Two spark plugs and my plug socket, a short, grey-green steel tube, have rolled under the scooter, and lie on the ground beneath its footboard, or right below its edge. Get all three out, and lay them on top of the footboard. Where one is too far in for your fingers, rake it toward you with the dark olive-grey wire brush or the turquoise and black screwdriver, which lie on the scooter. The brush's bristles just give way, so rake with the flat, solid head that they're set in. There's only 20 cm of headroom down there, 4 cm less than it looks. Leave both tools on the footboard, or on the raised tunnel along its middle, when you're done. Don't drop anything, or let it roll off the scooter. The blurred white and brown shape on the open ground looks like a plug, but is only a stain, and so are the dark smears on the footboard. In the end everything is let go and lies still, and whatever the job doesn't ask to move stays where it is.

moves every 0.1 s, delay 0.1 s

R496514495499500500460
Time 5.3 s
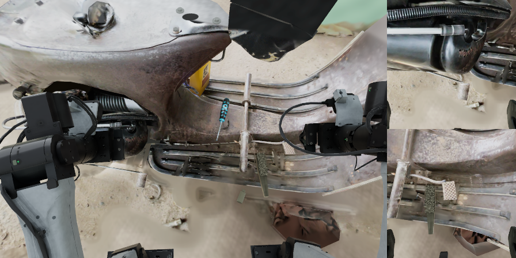C562 R583629314498588547600501502098 L443627309496586550600500507098

R492527490498500500460
R488534486497500500473
R491519489500500499491
R492519489501501499500
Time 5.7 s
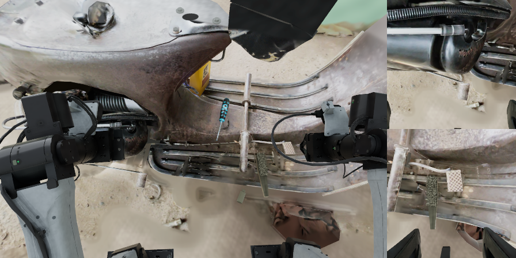C562 R580639311497591542600502503052 L443627309496586550600500507098

R492524489501501498500
R490532485499501499500
R494520490
R494521490
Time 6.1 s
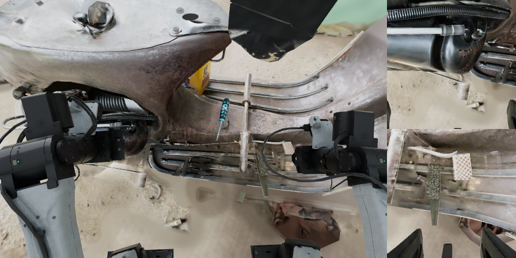C562 R577649306497592540600502503050 L443627309496586550600500507098

R493525490501502498500
R490533485
R494521491
R495521491500502499500
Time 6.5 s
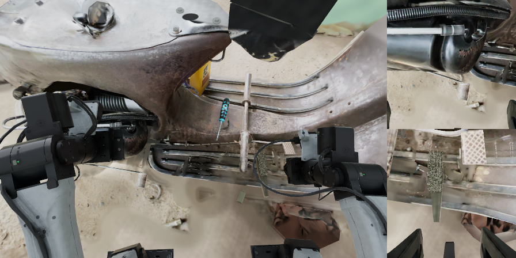C562 R574659302498592538600501503050 L443627309496586550600500507098

R495525491
R492534486499501499500
R495522490
R495522491
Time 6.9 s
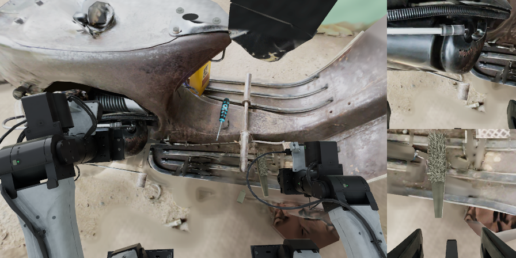C562 R571670297498594535600501503050 L443627309496586550600500507098

R495526491502502499500
R493534486500501499500
R496522491
R496522491
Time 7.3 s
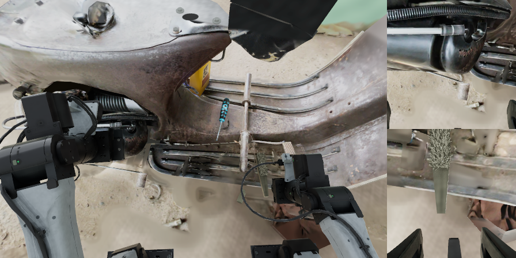C562 R570679293498594534600501503050 L443627309496586550600500507098

R495526491501502499500
R495532487
R497523491
R498518493
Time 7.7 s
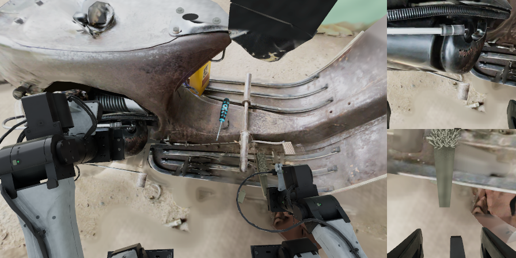C562 R568689289498595532600501503050 L443627309496586550600500507098

R498515496502501499500
R498516495
R499513496
R499510497
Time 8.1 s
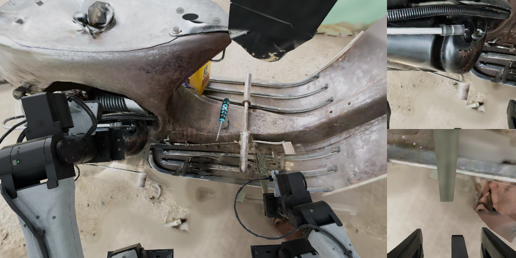C562 R567696286499595531600500503050 L443627309496586550600500507098

R499507499
R499506500502501500500
R499506500
R499507500
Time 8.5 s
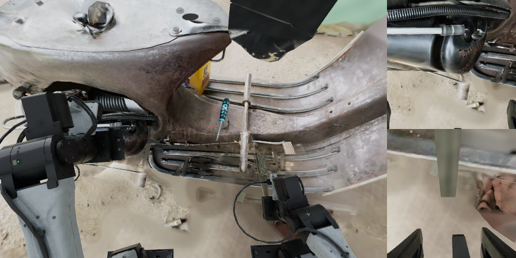C562 R566699284499595531600501503050 L443627309496586550600500507098

R499507499
R500503500
R500500502
R500499504
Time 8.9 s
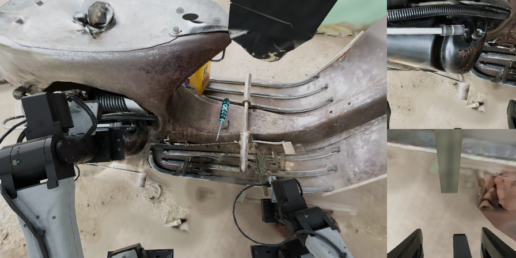C562 R566701283498595530600501502050 L443627309496586550600500507098

R500499503
R500499503
R500499503
R501499503
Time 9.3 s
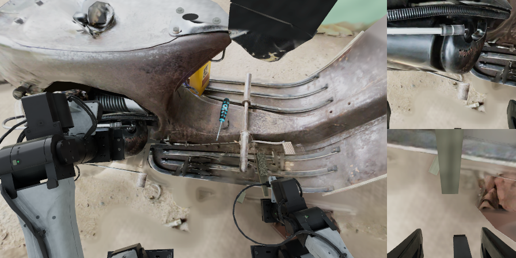C562 R566701283499595531600501502050 L443627309496586550600500507098

hold
hold
hold
hold
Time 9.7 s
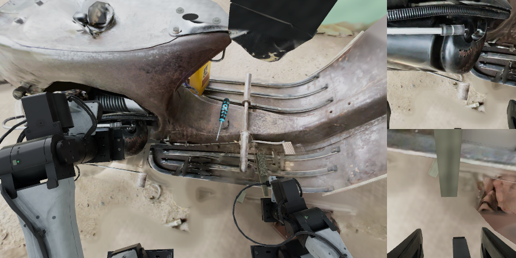C562 R566700284499595532600500502050 L443627309496586550600500507098

R500504509501500500500
R499507517502500500500
R500509517501501499500
R502509507
R503507506499500499500
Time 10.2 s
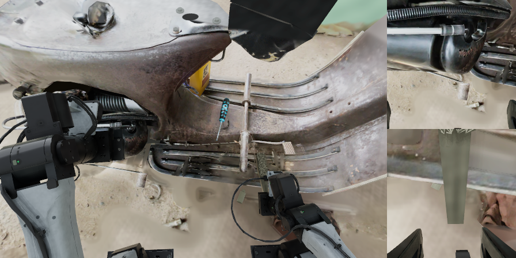C562 R565702290499593536600501502050 L443627309496586550600500507098

R503506507
R503506508501500499500
R502506506
R503506505
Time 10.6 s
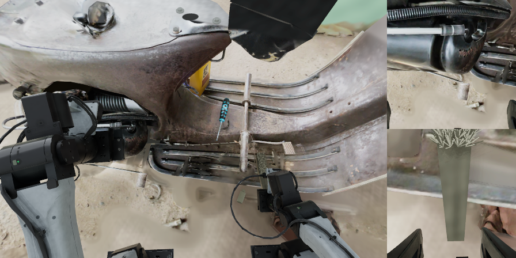C562 R565703293499592539600501502050 L443627309496586550600500507098

R503506506499500499500
R503505507
R503504505
R503503502
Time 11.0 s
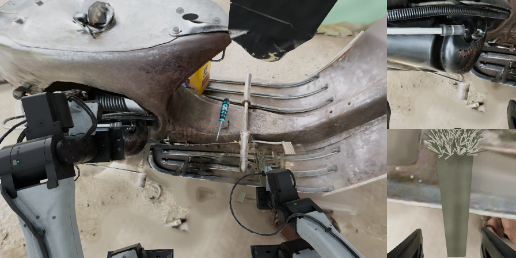C562 R565705295499592539600501501050 L443627309496586550600500507098

R503501501
R502500501
R502500501
R502500501
hold
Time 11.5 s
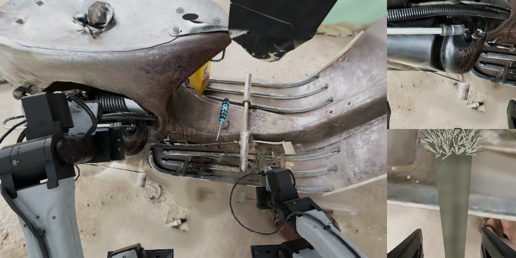C562 R565706295500593538600500501050 L443627309496586550600500507098

hold
hold
R499499501
R499499502
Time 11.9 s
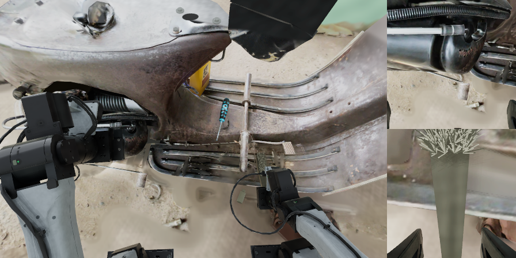C562 R566706295500593537600499502050 L443627309496586550600500507098

R499499502
R499498502
R499498502
R499498502
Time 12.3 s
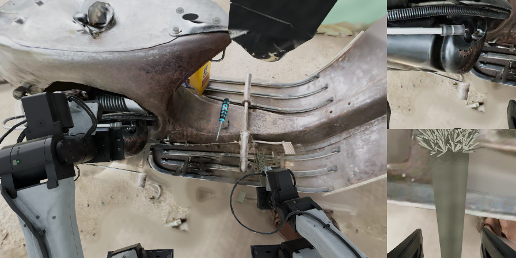C562 R566706295500593537600499501050 L443627309496586550600500507098

R499498502502500501460
R499498502502500501460
R499498501501500501471
R499499500501500500483
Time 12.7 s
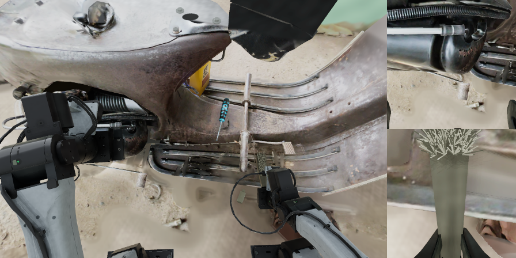C562 R566706295500593538600499501017 L443627309496586550600500507098

R499499500501500500484
R500499500501500500484
hold
hold
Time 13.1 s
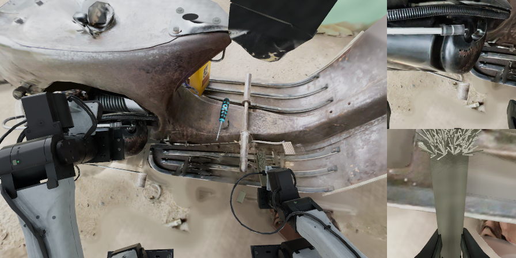C562 R566705296500592539600500501017 L443627309496586550600500507098

R500502499
R500502499
R500502498
R500502498
R500502498
R500502498
R500502498
R500501498
hold
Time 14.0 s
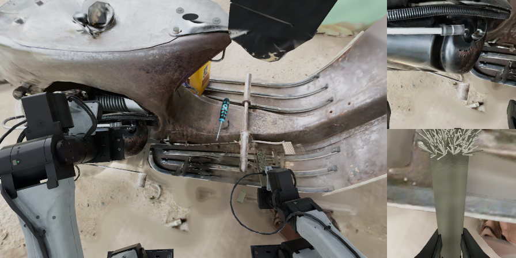C562 R566705296500592539600500501017 L443627309496586550600500507098

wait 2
R500492500
R500484500
R499476489498508498490
R496469483499516497490
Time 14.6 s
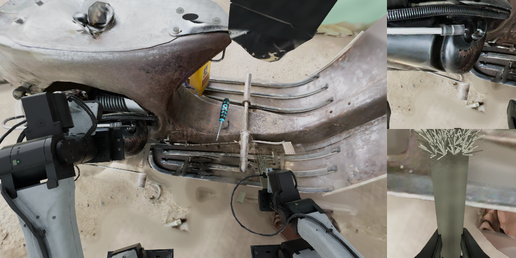C562 R566704291501594533600499501017 L443627309496586550600500507098

R496467480501523495490
R500467482503529494490
R495473484505533495490
R487478485508535495490
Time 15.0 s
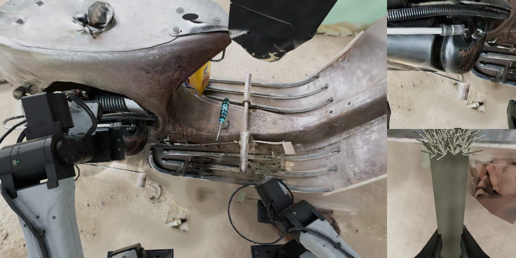C562 R564697278513596524598490486017 L443627309496586550600500507098

R477486487509527499490
R472493488510520503490
R469497487510513505490
R477496492508509504490
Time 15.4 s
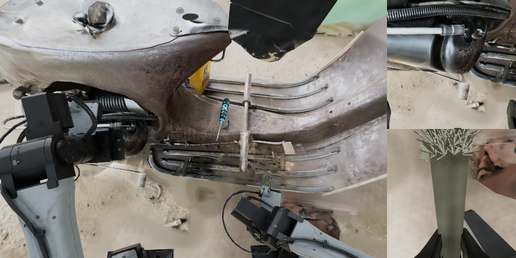C562 R556697271517595525596490473017 L443627309496586550600500507098

R473493494506504504490
R466491494505498505490
R458489492504492506490
R466490495503495506490
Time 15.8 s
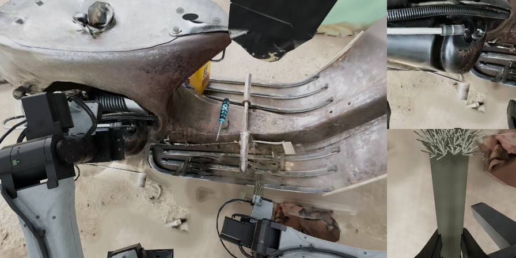C562 R546697266513595528597494476017 L443627309496586550600500507098

R464491501502494505490
R459492506502491505490
R452491508501487505490
R464492506501488502490
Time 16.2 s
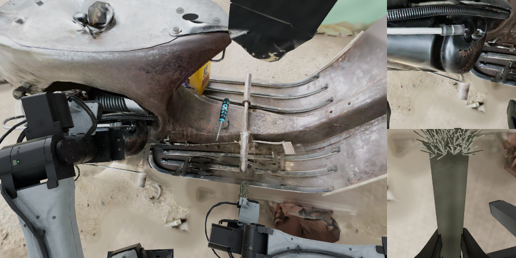C562 R535697266505596529598500482017 L443627309496586550600500507098

R465492511502487501490
R462493517502487501490
R455493523502486502490
R466493520502488500490
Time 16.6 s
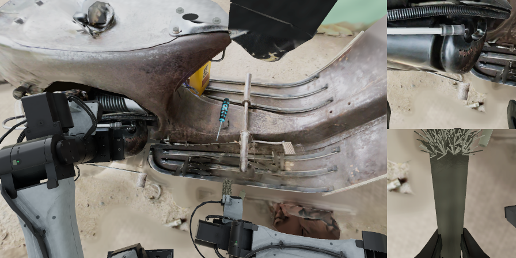C562 R523696269498596528600504494017 L443627309496586550600500507098

R469494522503489499490
R467495526503489500490
R460496532503489501490
R470496525503490500490
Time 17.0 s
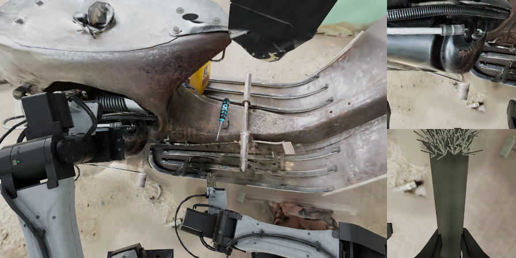C562 R515696274495596528600504501017 L443627309496586550600500507098

R470497526503490499490
R468498529504491499490
R462498536505491499490
R472498528504492499490
